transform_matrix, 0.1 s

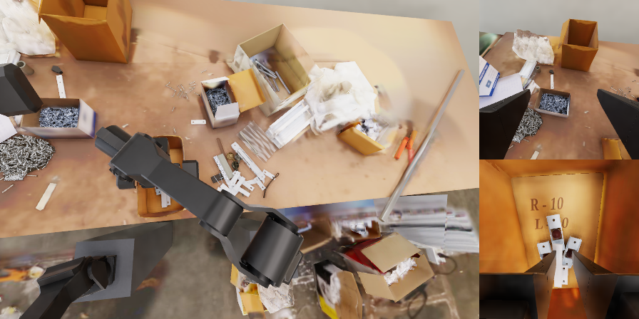R 226 80 36, 0 -1 -100, 4 -100 1, 20. L 341 312 292, 76 17 -63, 22 -98 0, 86. Camera 141 -21 630, 23 -18 -96, -4 -98 17
right matrix: 0.999 0.041 -0.003 0.226 0.041 -0.999 -0.012 0.080 -0.003 0.011 -1.000 0.036; gripper: 0.020
left matrix: 0.616 0.218 0.757 0.341 0.138 -0.976 0.169 0.312 0.775 0.000 -0.632 0.292; gripper: 0.086

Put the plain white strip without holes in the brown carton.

right matrix: 0.999 0.041 0.005 0.227 0.041 -0.999 -0.003 0.081 0.005 0.003 -1.000 0.059
left matrix: 0.617 0.217 0.756 0.341 0.138 -0.976 0.168 0.312 0.775 0.001 -0.632 0.292
